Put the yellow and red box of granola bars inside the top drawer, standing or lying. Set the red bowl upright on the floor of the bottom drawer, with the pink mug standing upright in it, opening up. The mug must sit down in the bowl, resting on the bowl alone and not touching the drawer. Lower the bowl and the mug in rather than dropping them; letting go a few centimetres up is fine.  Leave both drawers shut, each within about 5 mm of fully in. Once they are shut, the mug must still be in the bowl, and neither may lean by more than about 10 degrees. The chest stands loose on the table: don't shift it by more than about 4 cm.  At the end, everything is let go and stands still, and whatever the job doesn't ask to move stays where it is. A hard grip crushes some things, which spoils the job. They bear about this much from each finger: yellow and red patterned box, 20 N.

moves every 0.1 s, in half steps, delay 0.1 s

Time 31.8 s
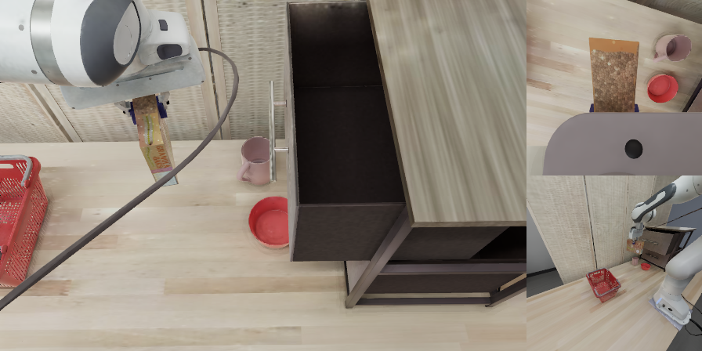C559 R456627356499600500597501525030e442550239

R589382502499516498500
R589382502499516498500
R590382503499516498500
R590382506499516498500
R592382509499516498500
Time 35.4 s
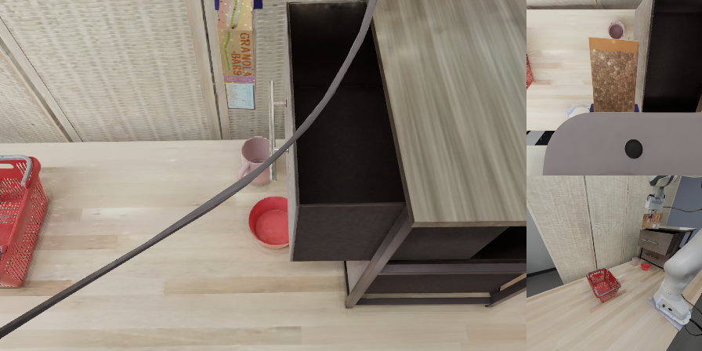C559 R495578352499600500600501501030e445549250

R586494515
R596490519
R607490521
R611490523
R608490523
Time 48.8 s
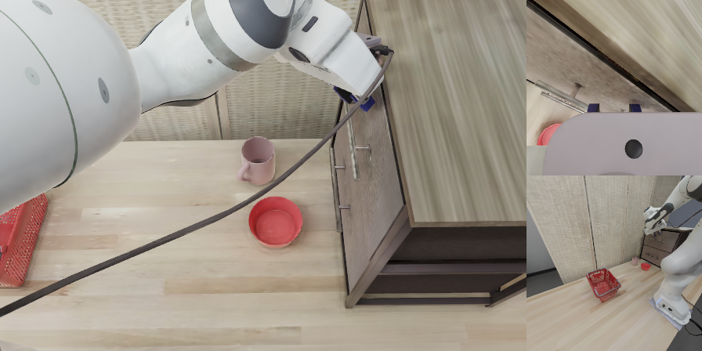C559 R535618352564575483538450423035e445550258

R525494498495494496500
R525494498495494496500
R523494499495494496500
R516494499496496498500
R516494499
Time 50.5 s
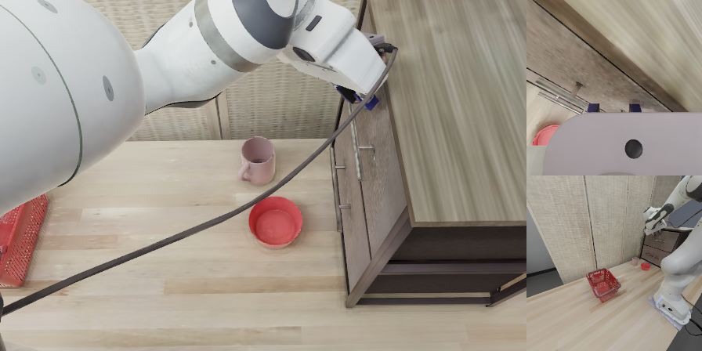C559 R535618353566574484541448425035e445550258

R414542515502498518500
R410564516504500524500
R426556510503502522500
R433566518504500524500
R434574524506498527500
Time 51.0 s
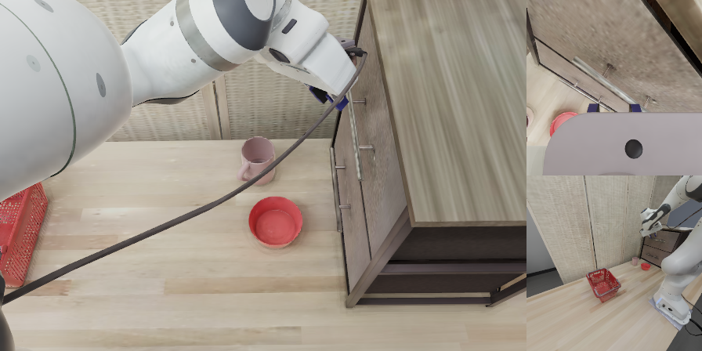C559 R525625358559580486547453425035e445550260

R433584529506496532500
R441572524504498528500
R441572524504496528500
R439574528504496528500
R435580533505496533500
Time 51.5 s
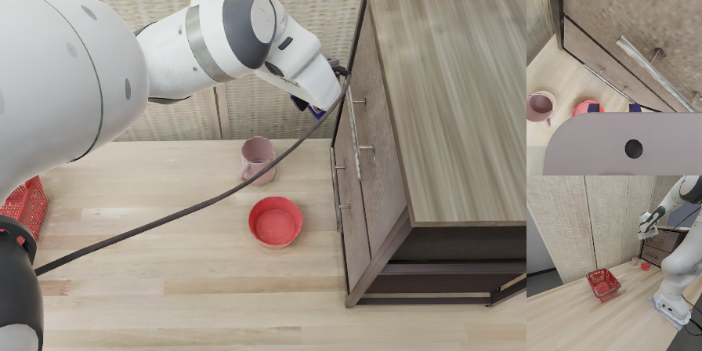C559 R518638364546588490555463425035e447551266

R441568524503498527500
R443572525504496528500
R440574529505496530500
R437580531505496533500
R444566524503498527500
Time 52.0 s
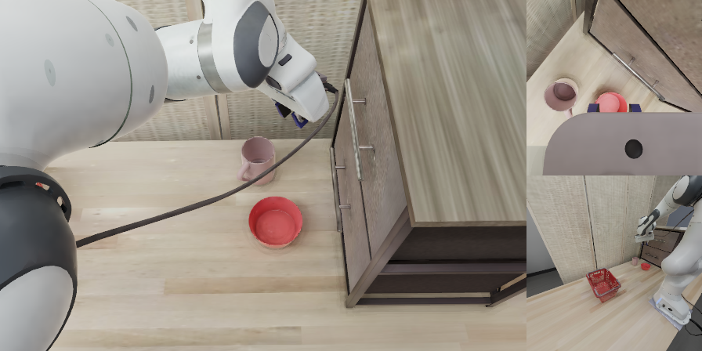C559 R511652370530595495563476426035e449553273

R447570525503498527500
R445574526504496528500
R443582530505496533500
R450568525503496527500
R459574517502498525500
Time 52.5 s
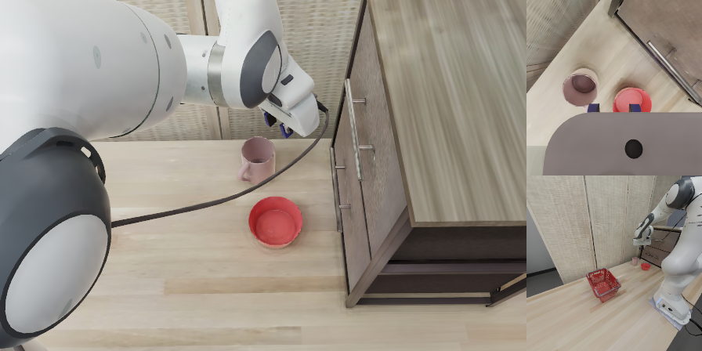C559 R505666374515599498568488428035e451556281

R465576513504498524500
R469578508504498524500
R473574506503498522500
R476550504501498516500
R474540505500500512500
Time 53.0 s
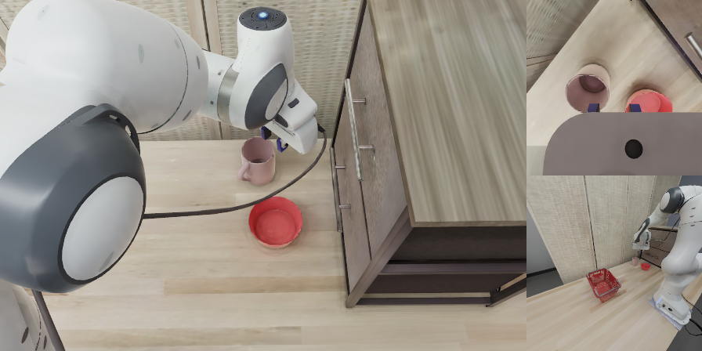C559 R504679375504600499570497429035e454560288

R473532506501500509500
R472530504501502509500
R472528504500502507500
R473524503500502507500
R473522503502502506500
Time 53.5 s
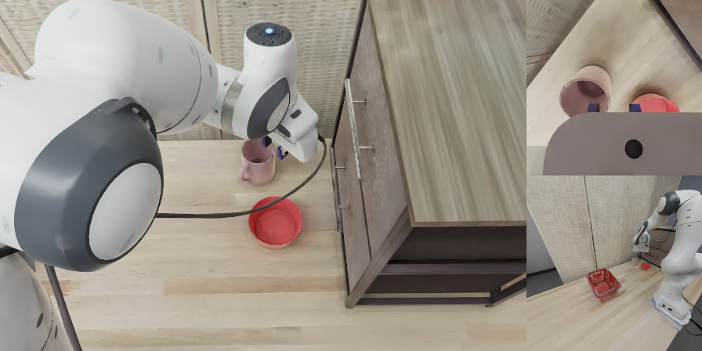C559 R504685376503600499571497429035e456562292

R473520503502502506500
R475520502502502506500
R474518500500502507500
R474512500500502507500
R474506500500502507500
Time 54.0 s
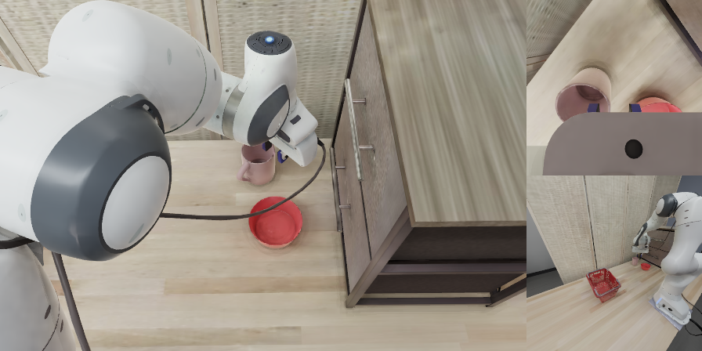C559 R504689376503600500571498429035e457563294

R472500501502502506500
R472498501502502506500
R472498501502502506500
R472498501500502507500
R476498499
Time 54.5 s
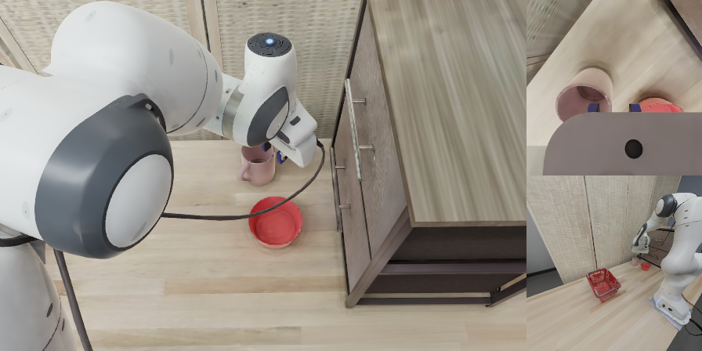C559 R503689377502600500570499429035e457564294

R482498495
R490498492
R495498489
R497498488
R496496491
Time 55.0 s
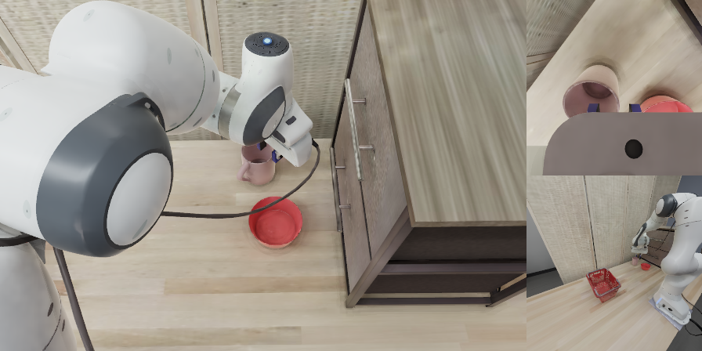C559 R501689377500600500570500429035e457564294

R496496493
R498494497
R498494497
R499496498
hold
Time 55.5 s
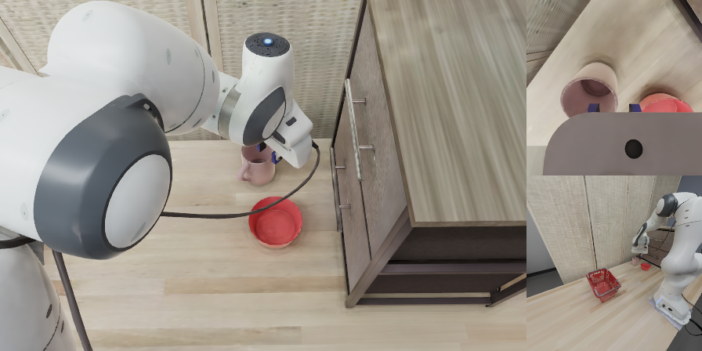C559 R500689376500600500570500429035e457563294

hold
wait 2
R500522500
R500542500
R500562500
R503576505
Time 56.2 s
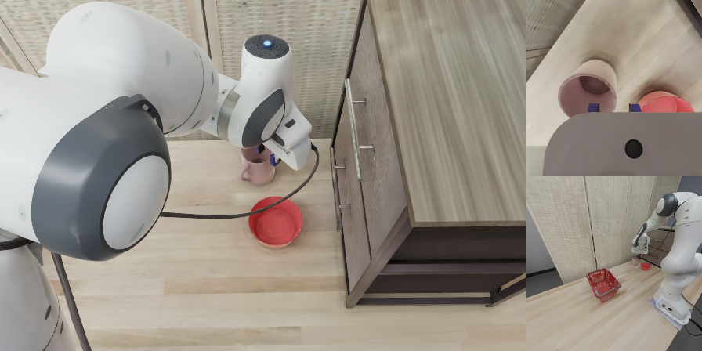C559 R500691374499600499570500429035e457564294

R505564508
R508546512
R509526513505500497494
R510514515505500497494
R508508516505500497489
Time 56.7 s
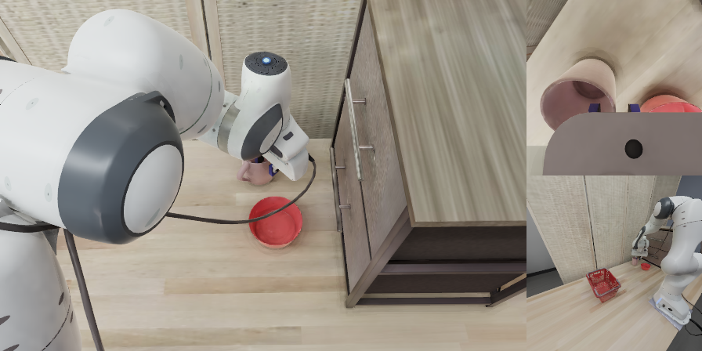C559 R499698374499600498570500429030e458566297

R508510512503500498489
R507510510502500499489
R504508507502500499489
R504504507500500500491
R502500506500500500493
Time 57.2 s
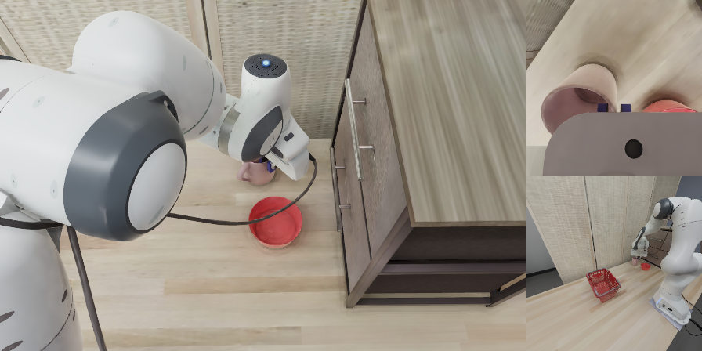C559 R500699375500600500570500429010e458567298

R501498504500500500494
R499498503500500500495
hold
hold
hold
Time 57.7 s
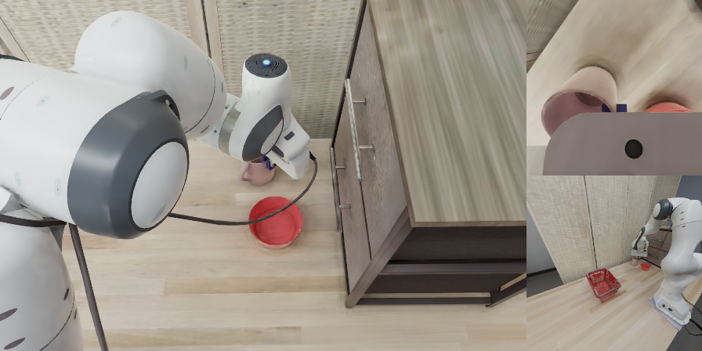C559 R500699376500600500570500429004e458567298

R494472499498500501504
R490444499
R461438502
R431438500
R424452497
R409468492
R402482485
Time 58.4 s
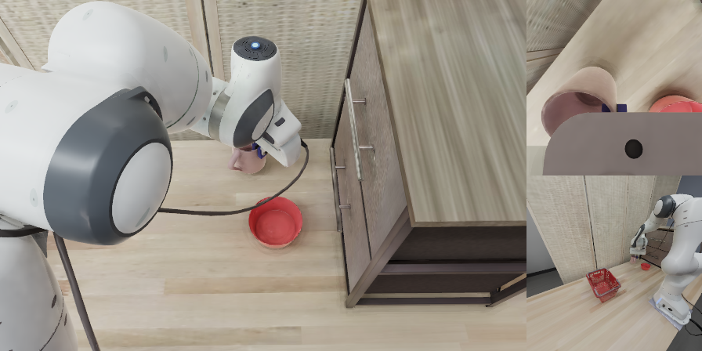C559 R492692380499600502571502430004e455564296

R404488481496504498500
R403488482496504498500
R401488483498504497500
R408486486499504496500
R415494486498504494500
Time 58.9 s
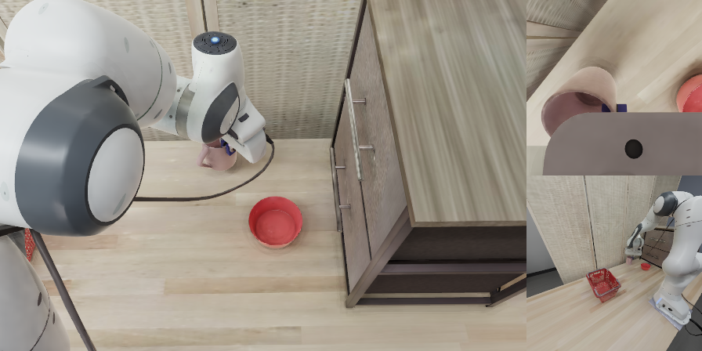C559 R474692381497600500571502430004e450563295

R428500485498504494500
R440504484501504494500
R457504485501502494500
R475512483501502494500
R487516484501504494500
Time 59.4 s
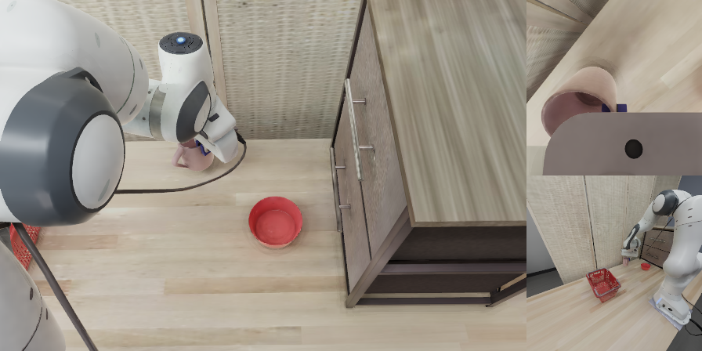C559 R463693382498600500571501430004e446562295

R496520486501504494500
R498522487501504494500
R497524488501502494500
R497524488
R496522491
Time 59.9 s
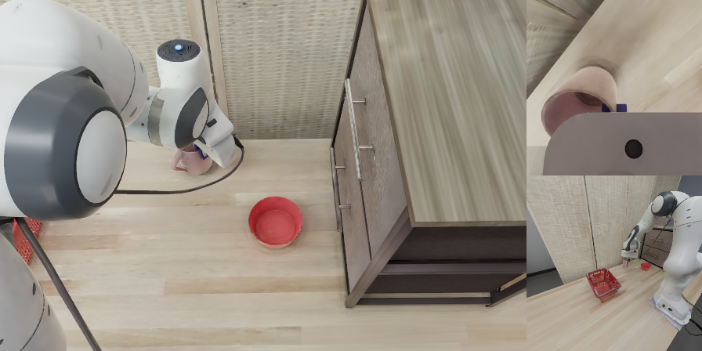C559 R463697381498600500571501429004e446563297

R496516491
R496510491
R496504491
R496502491
R496500491
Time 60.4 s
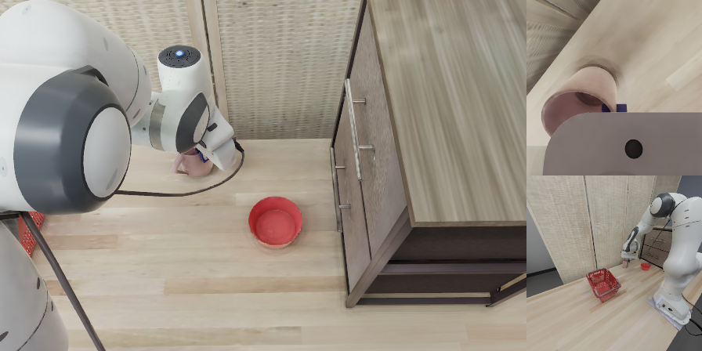C559 R463699381498600500571501429004e446564298

R496500491499502496530
R497498492499502496530
R500496493499502498520
R503496493
R504494495
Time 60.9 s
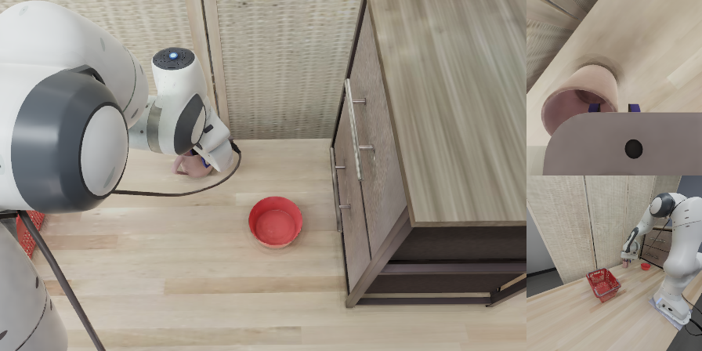C559 R462700380500600500570500429033e446564298

R505494497
R501496497
hold
hold
hold
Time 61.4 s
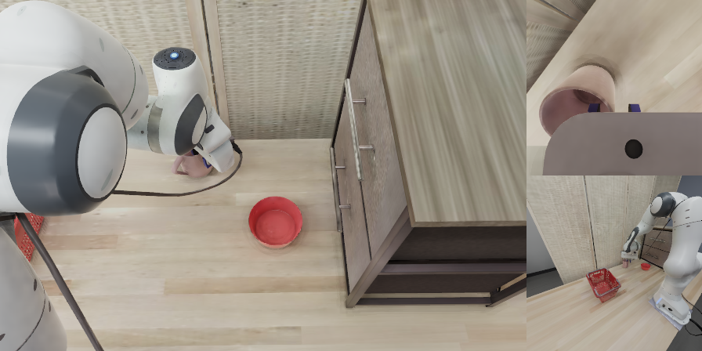C559 R462699380500600500570500428033e446564297

hold
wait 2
R500464500
R500426500
R516410480498492497500
R532406460497484495500
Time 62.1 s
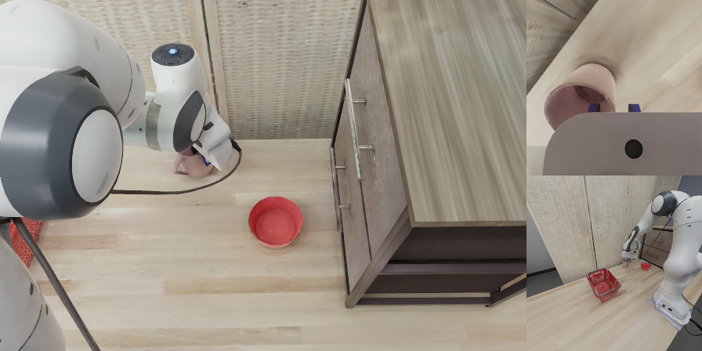C559 R462693380500600500570500429033e445562294

R548428435495476492500
R558450420492472491500
R562468412491470489500
R547480429493474493500
R548482431493472493500
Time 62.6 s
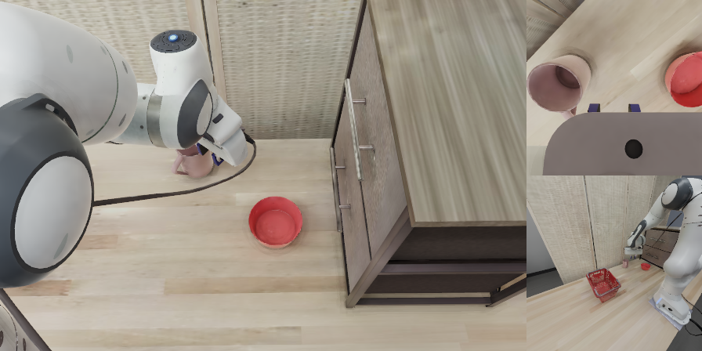C559 R472683369507600497579493439033e445555282

R552480430492470491500
R560478423492468488500
R550480437495474492500
R551492436493470490500
R553506435492462488500
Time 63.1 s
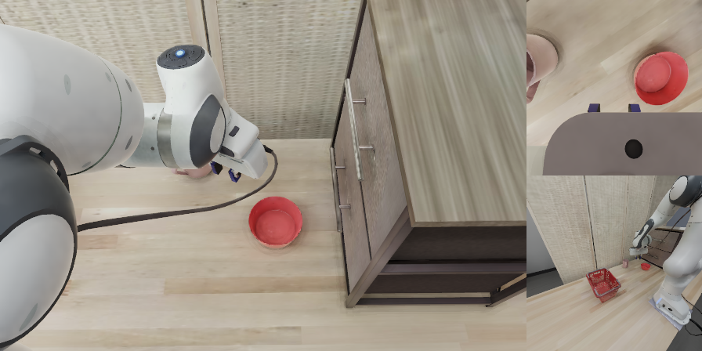C559 R481681357513599494587486452033e446553274

R544510447493466490500
R533538467496470491500
R522556486497474492500
R515568497498476494500
R515566505499482496500
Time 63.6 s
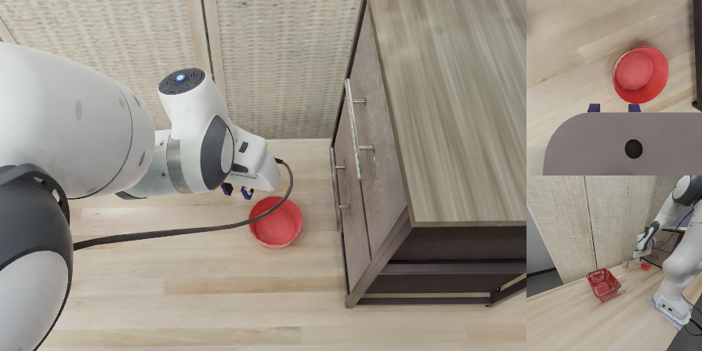C559 R485686349521598493593478469033e447553273

R517562508501488497500
R521556510501494497500
R521548510
R520540513
R521534515
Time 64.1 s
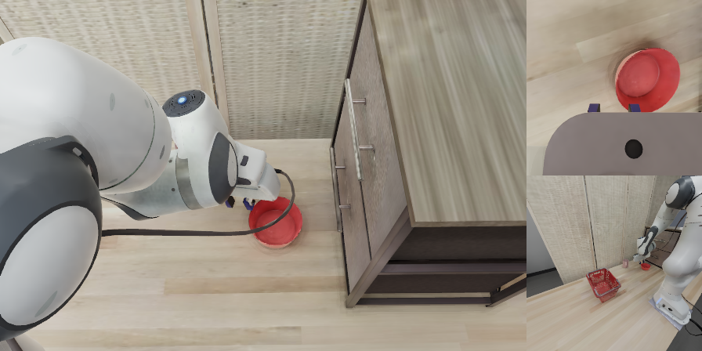C559 R486695347522597493594477474033e449555280

R521530517
R521530517
R522530519
R522528519
R522524519
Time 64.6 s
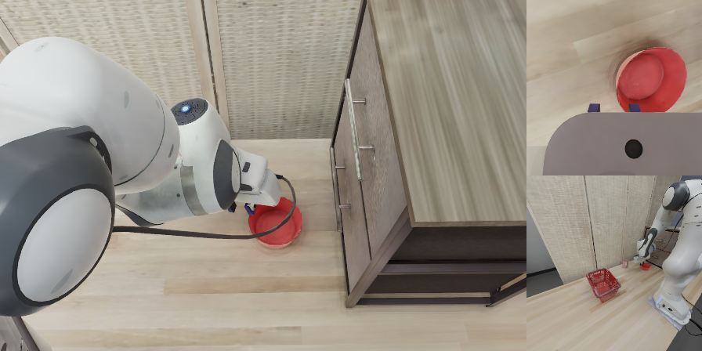C559 R487699347522597493594477474033e450556283

R519518519
R518514520
R518510520
R518508520
R518508520
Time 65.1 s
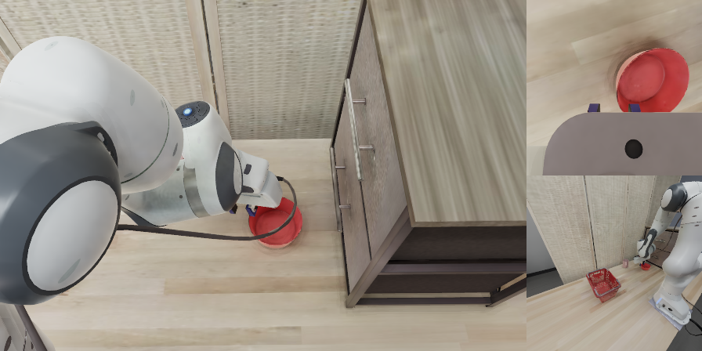C559 R487700347522597493594477474033e451557285

R515510516
R509510511
R502506506
R498502504
R497498502
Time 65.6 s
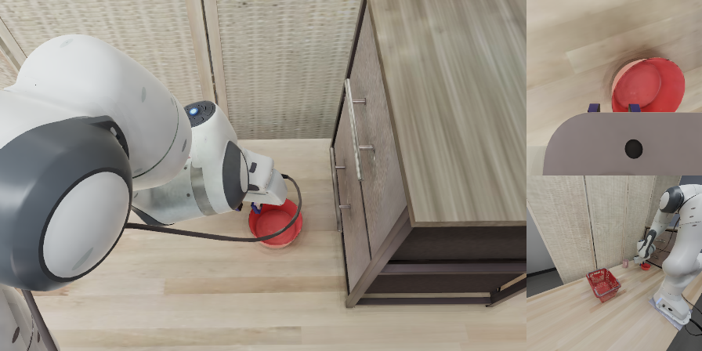C559 R489702349523597494594476474033e452559287

R496496501
R498496497
R498496497
R499496496
R499496496
R498496497
R498496497
R498496497
R504518495
R509538492
R512560490
R517576489
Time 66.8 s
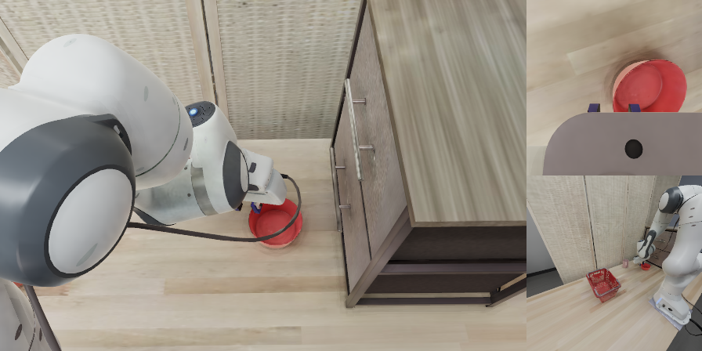C559 R490703349523597494594476474033e452560289

R515564493
R513546498
R512526507500500500494
R511514510501500497494
R511508510501500497489
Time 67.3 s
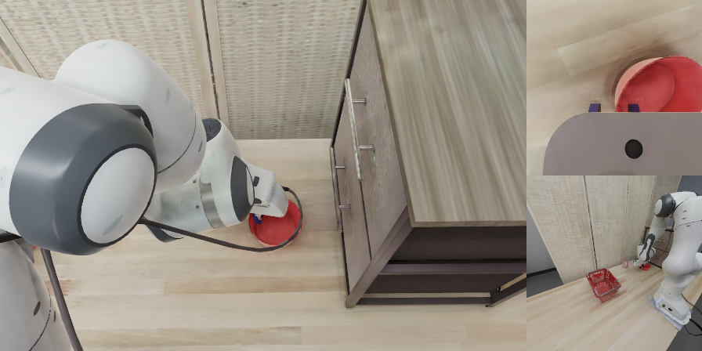C559 R490710347522597494594477474029e454563295

R509508506501500497489
R505508504500500500489
R499506503500498500489
R498504501500498500491
R497500499500498500493
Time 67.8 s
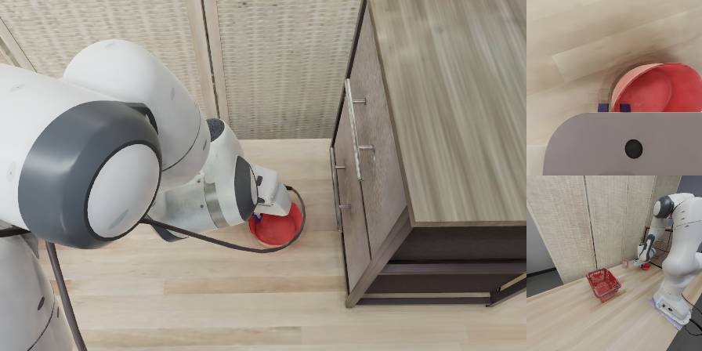C559 R492712348523597494594477474009e454564296

R497498499500500500495
R499498498500500500495
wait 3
R492468498500500500504
R483438496
R455434493
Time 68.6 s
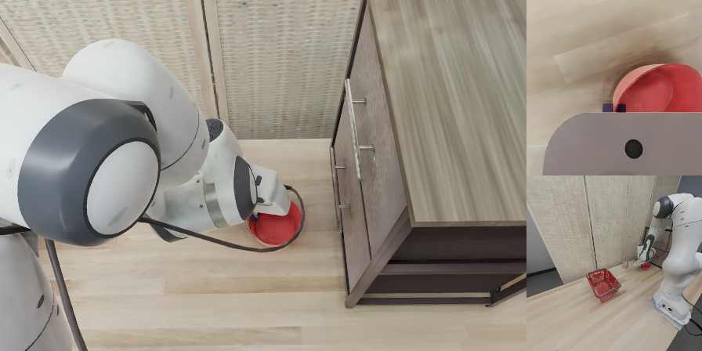C559 R492710349523597495594476474003e453563295

R425440484
R400454474
R388470470
R388480468494502502500
R393484467
